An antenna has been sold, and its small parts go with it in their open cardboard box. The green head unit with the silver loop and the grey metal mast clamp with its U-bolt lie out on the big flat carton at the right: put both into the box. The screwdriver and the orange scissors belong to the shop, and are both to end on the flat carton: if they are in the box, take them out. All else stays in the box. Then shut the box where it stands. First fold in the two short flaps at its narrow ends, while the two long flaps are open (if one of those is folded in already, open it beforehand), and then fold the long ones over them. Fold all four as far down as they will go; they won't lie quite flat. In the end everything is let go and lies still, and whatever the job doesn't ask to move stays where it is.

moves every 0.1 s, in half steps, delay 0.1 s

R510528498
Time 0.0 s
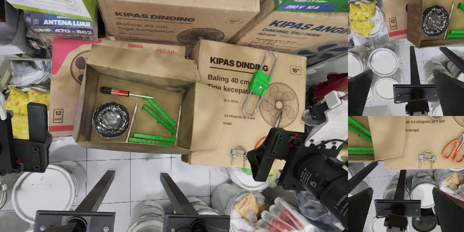C580 R565601243511588547599494489087 L451600251505589546599501489087

R522556496503502501500
R526572490504502500500
R516542485506502500500
R514538486509500501500
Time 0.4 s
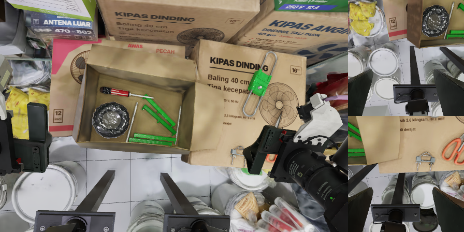C580 R569614243511589544599494487087 L451600251505589546599501489087

R519546493511500500500
R524562489509500501500
R514544491507498502500
R514542491507498502494
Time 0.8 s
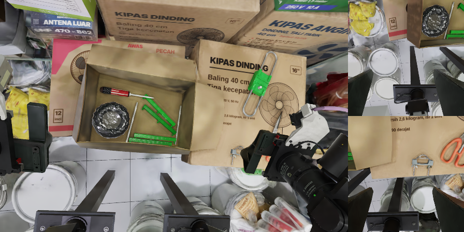C580 R573625241512588545599494484087 L451600251505589546599501489087

R518546495511498500494
R522560491511500500500
R514544492507498502500
R514544492507498502500
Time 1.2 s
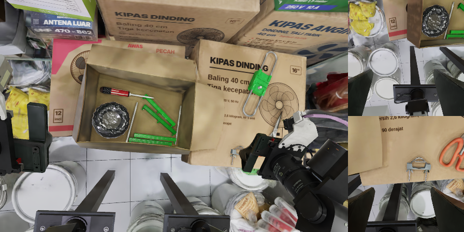C580 R577635240513587547598495483082 L451600251505589546599501489087

R521548499512498498500
R521558494510500498500
R514542492507498502500
R511532496507498502500
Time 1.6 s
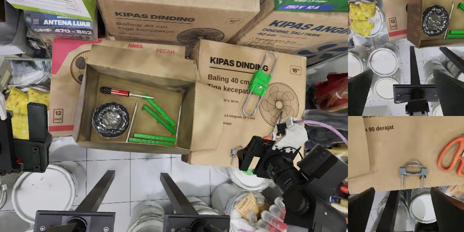C580 R581646239514586549598495481082 L451600251505589546599501489087

R513528501508498499500
R511530500508498499500
R508526499506498500500
R506520500
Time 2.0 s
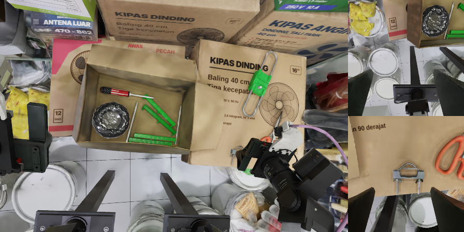C580 R584652238515585551598495480082 L451600251505589546599501489087

R505516502
R505514502
R505516502
R505516502
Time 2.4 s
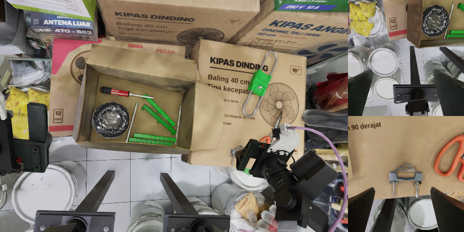C580 R585654238515584552598494480082 L451600251505589546599501489087

R505516502505498502500
R503510503
R501504502
R500500504
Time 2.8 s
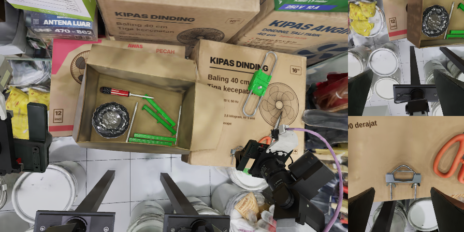C580 R585656238515584552598495480082 L451600251505589546599501489087

R500498504
R500498504
R501498504
R501498504
R500498504
R500498504
R500498504
R500498504
R500498504
R500498504
R500498504
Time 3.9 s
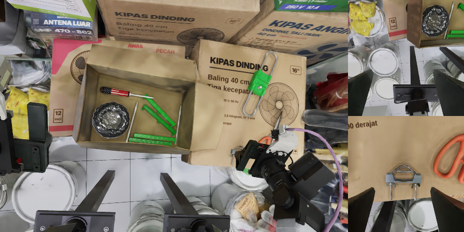C580 R585656238514584553598495481082 L451600251505589546599501489087

hold
hold
hold
hold
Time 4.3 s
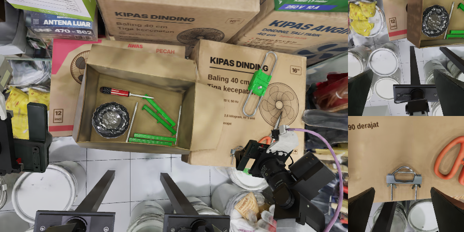C580 R585656239514583554598496481082 L451600251505589546599501489087

R503514501500504500500
R503526501
R499538496496506501500
R498538494496506501500
R498532494496506501500
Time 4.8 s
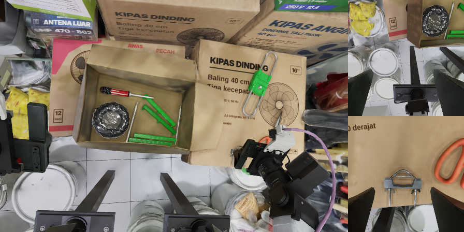C580 R585661239515583554598496480082 L451600251505589546599501489087

R499524496
R499520496
R499518498
R499518496
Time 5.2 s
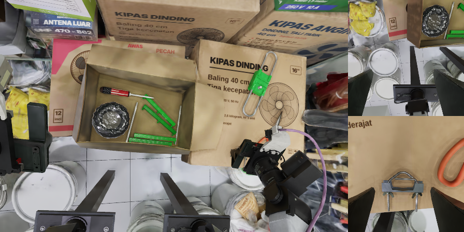C580 R585664239515583554598496480082 L451600251505589546599501489087

R500516496
R500514496
R501514497
R501510497
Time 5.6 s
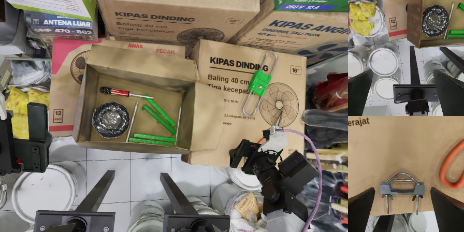C580 R585666238515583554598496480082 L451600251505589546599501489087

R501506497
hold
hold
R502502499497504499460
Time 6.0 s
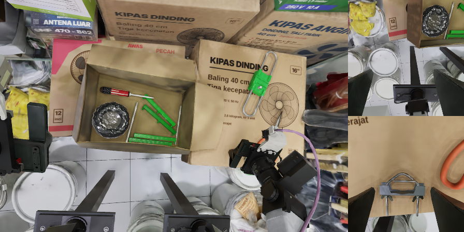C580 R585667238514583554598496480082 L451600251505589546599501489087

R502502499497504499460
R502502499497502499460
R502502499499502498460
R502500499499502498460
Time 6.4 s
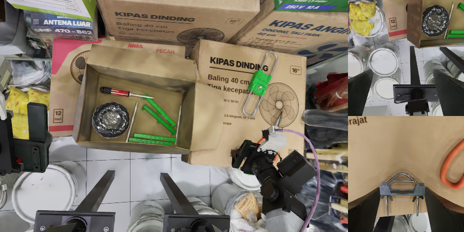C580 R585667238515583554598496479063 L451600251505589546599501489087

hold
hold
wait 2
R494464502
R487428505
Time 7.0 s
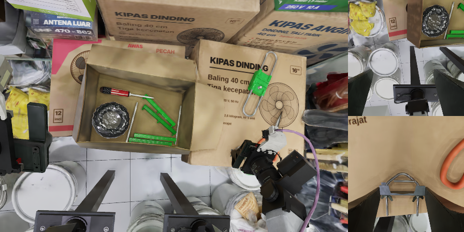C580 R585667238515584553598496479063 L451600251505589546599501489087

R467414521
R459412543513500495490
R448418550515502494490
R442428545512504498490
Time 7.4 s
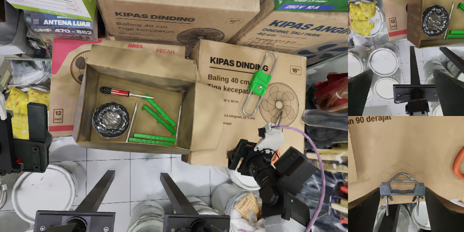C580 R576659239512585551598497482063 L451600251505589546599501489087

R439432547510506498490
R439432547510506498490
R464442535510508498490
R464444535507508497490
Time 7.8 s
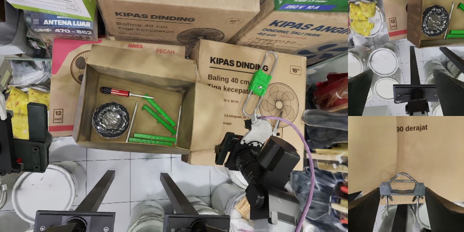C580 R563653244511586550599497483063 L451600251505589546599501489087

R452442537506508498490
R436438546506504498490
R460452536506506498490
R460458535502508499490
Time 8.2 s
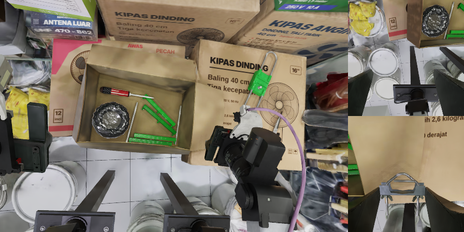C580 R554648248511586550599496485063 L451600251505589546599501489087

R450458536497506499490
R432450547497504499490
R455456539502506499490
R455460539503508501490
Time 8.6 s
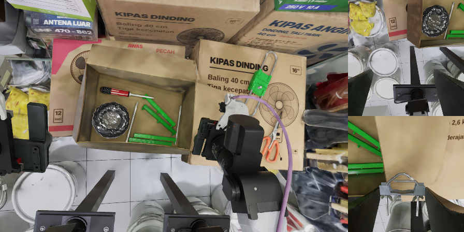C580 R544645252511589545599495486063 L451600251505589546599501489087

R446462538500506500490
R428460547498502501490
R425472550
R426486552503504503490
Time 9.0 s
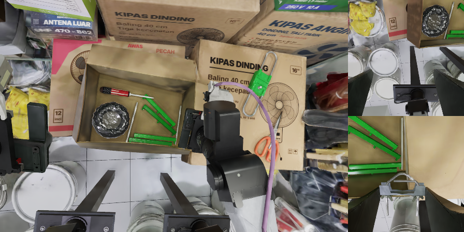C580 R534643256510590542599495487063 L451600251505589546599501489087

R427494549503504503490
R435512548507504506490
R443526547513504506490
R450538543514504508490
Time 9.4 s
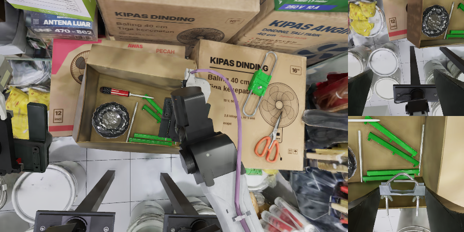C580 R521647265506589546599499488063 L451600251505589546599501489087

R463560527510502505490
R473580514506502504490
R478586510505502502490
R478584510507500502490
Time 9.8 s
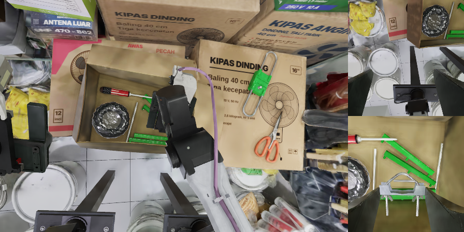C580 R515659270503585552599504488063 L451600251505589546599501489087

R480576510507500502490
R487566505504500500490
R491554504503502501490
R492544501
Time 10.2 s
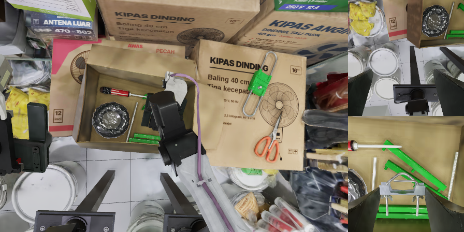C580 R512670271501583556599507488063 L451600251505589546599501489087

R494536500
R496532500
R496526500501500497490
R497524499
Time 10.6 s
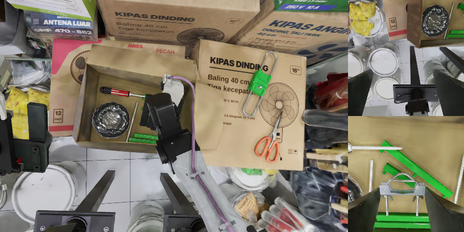C580 R512674272500583556599507488063 L451600251505589546599501489087

R497522499
R498522501
R496522500
R497516499
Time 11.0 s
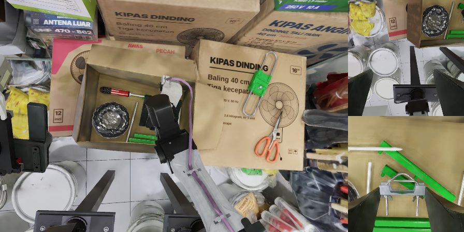C580 R511677272501582557599507489063 L451600251505589546599501489087

R499510498
R500506500
R500504500
R500504500
R500504500
R500504500
R500504500
hold
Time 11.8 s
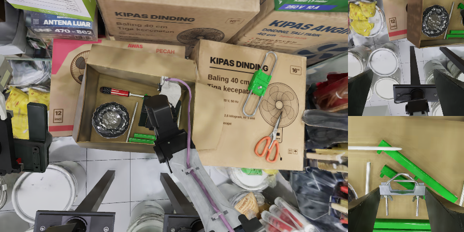C580 R511678272501583556599506489063 L451600251505589546599501489087

hold
hold
hold
hold
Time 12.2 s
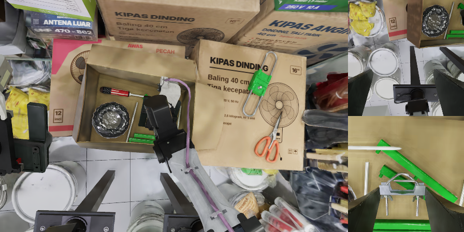C580 R511678272502583556599506488063 L451600251505589546599501489087

R498500501501500502516
R498500501501500502516
R500500500500500500514
hold
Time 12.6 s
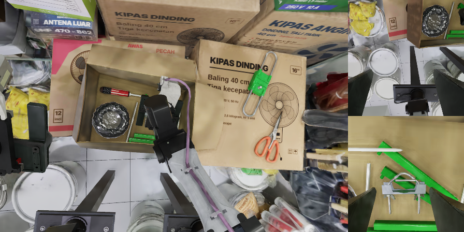C580 R511678272501582557599507488078 L451600251505589546599501489087

hold
hold
R504466499499496498500
R506432500500490496500
R494422517508476493500
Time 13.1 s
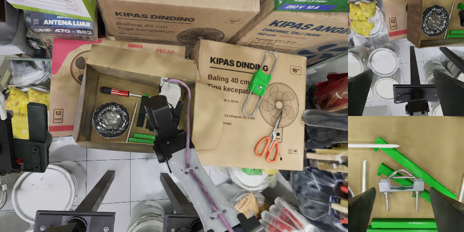C580 R513680267504586550599502488078 L451600251505589546599501489087

R475410552521462494500
R469428554521452492500
R470450539515448488500
R470462528512444487490
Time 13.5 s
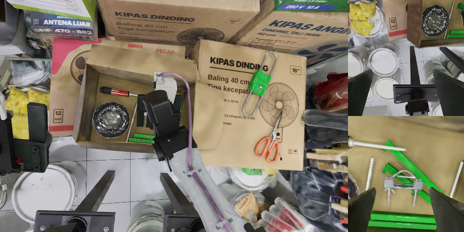C580 R510671274498582557600496509076 L451600251505589546599501489087

R469470527511444485490
R470478522509442484487
R472482521508442482492
R472482521508442482487
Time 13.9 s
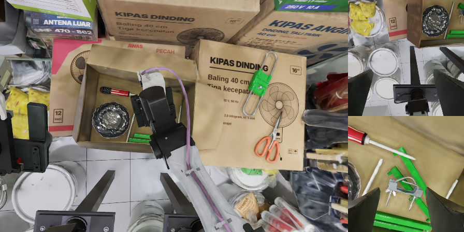C580 R507670275492581558594488530062 L451600251505589546599501489087

R472480521509442484491
R470478522510442486487
R472478521510442486492
R470478522510442486487
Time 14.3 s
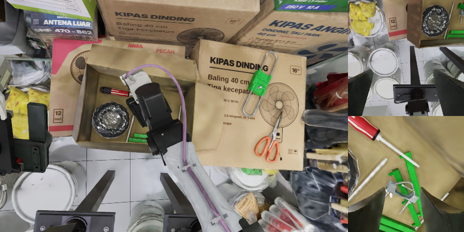C580 R504670276485581556582479553046 L451600251505589546599501489087

R469478520510442486492
R467480521510442486488
R465480522510442486493
R466480524510442486491
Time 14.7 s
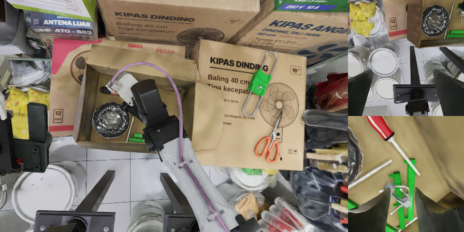C580 R501670277478582552561470574030 L451600251505589546599501489087

R464480524510440488494
R464480524511442489495
R464482524509448490500
R465484522508456493500
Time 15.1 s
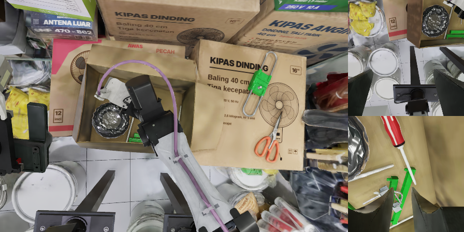C580 R498670278472584547538464585025 L451600251505589546599501489087

R467484521507460495500
R468482518505462496500
R467482521506462498500
R469482520506466500500
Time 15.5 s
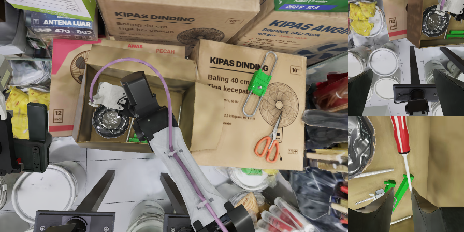C580 R495671279470585544524463589025 L451600251505589546599501489087

R474484516505476502500
R479484512503484503500
R480484510502490506500
R482482509502492506500
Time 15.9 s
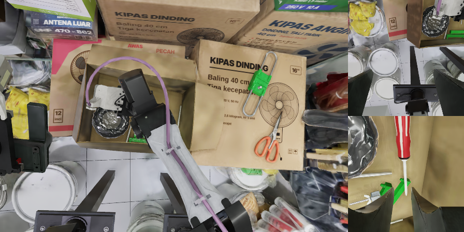C580 R494671279468585542517461591025 L451600251505589546599501489087

R482482509502492506500
R482482509502492506500
R483482511503492507500
R483482511503494507500
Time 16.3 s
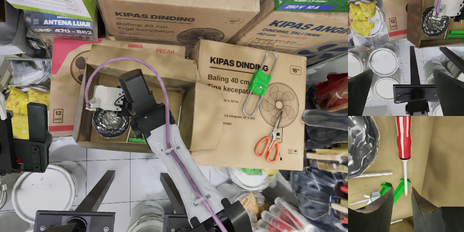C580 R494671279468585542516461591025 L451600251505589546599501489087

R483482511503494507500
R485482510503494507500
R485484510502494506500
R485482510503494507500
R485482510503494507500
R484498515499492513500
R484512519496488519500
R482522520496490517500
R486522520499492513500
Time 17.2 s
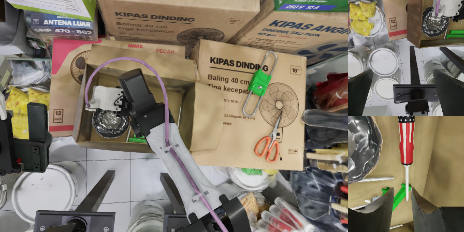C580 R493674279464585539515464592025 L451600251505589546599501489087

R487512522502494510500
R488506519501494508500
R491506516500496506500
R493504520503496507500
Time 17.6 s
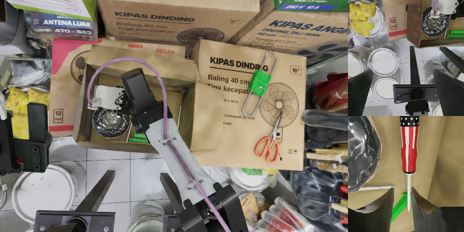C580 R492678280463585538514465593025 L451600251505589546599501489087

R491500523503496507500
R493498520503496507500
R494500519503496507500
R494500519503496507500
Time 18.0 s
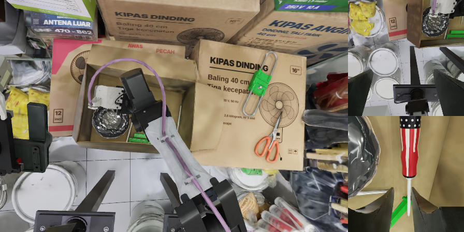C580 R491680281462584539514464592025 L451600251505589546599501489087

R495496515500498506500
R494494513500496506500
R495492515500496506500
R495492515500496506500
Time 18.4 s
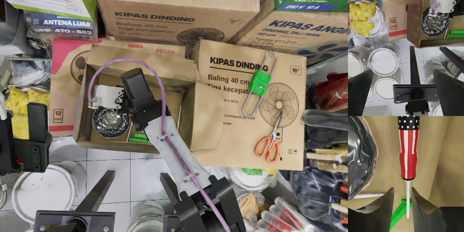C580 R491681282462584539514464592025 L451600251505589546599501489087

R495492515500498506500
R497492514500498506500
R497490514500498506500
R497492514500498506500
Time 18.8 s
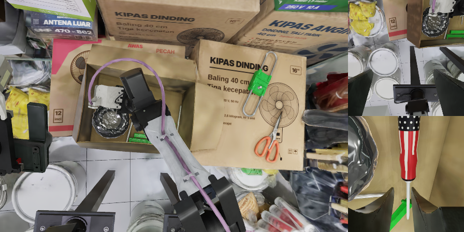C580 R491681282462584539514464592025 L451600251505589546599501489087

R497492514502498506500
R496490512502498506500
R496492512500498506500
R496492512500498506500
R496492512500498506500
R496492512500498506475
R496492512500498506475
R496490512502498506491
R494492507
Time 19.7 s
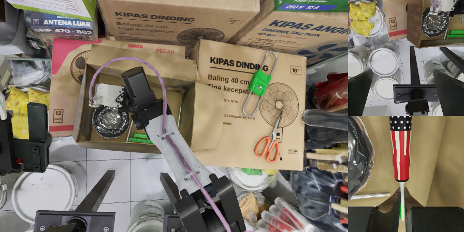C580 R491681282460583538515465592005 L451600251505589546599501489087

R496492506
R496492506
R496492506
R496492506
R496492506
R496492506
R496492506
R498494505
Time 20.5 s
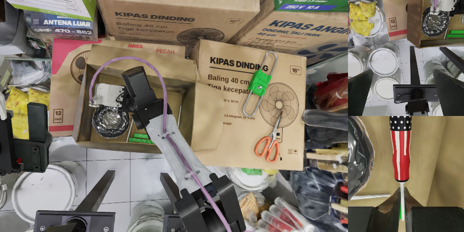C580 R491680283459583538515465592004 L451600251505589546599501489087

R500496504
R501496502
R501496502
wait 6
R501494502
R503490501
R507452491
R513414478503504501496
R521368477514514508496
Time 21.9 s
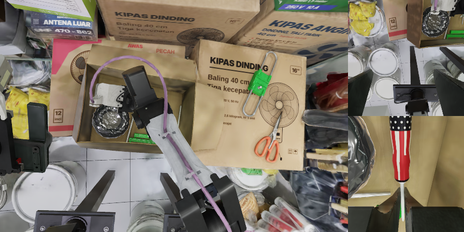C580 R492676281460584537515466593004 L451600251505589546599501489087

R526336484527524513496
R545342472525534514496
R559368465518540513496
R585400465510548509496
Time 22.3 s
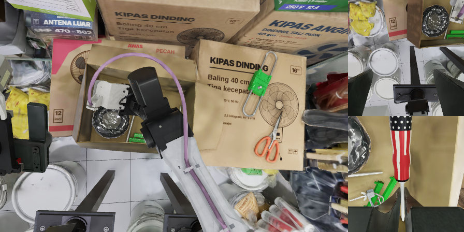C580 R496647280458572556531453583004 L451600251505589546599501489087

R603420467505554507496
R610448473500552504496
R607470477496548501496
R601488479492544501496
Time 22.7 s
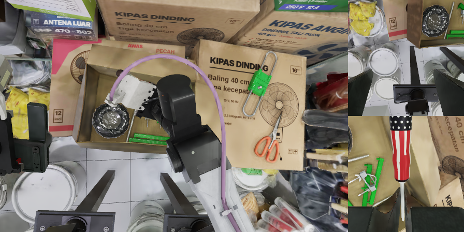C580 R511635280469568566549452573004 L451600251505589546599501489087

R569502478492530501496
R569506480494528500496
R576506480491530499496
R594506482491536499496
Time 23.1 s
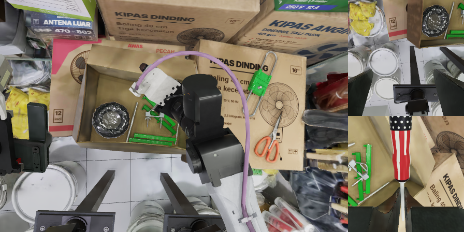C580 R524635280480571568561455565004 L451600251505589546599501489087

R573504483493528498496
R571500484494528500496
R575498484494528500496
R590494489494534500496
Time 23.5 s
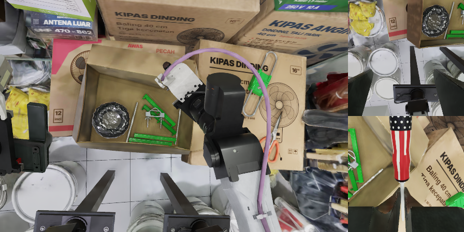C580 R535636280488573567569457559004 L451600251505589546599501489087

R567490492497526499496
R567486496497526499496
R572486498497528499496
R588488501496534500496
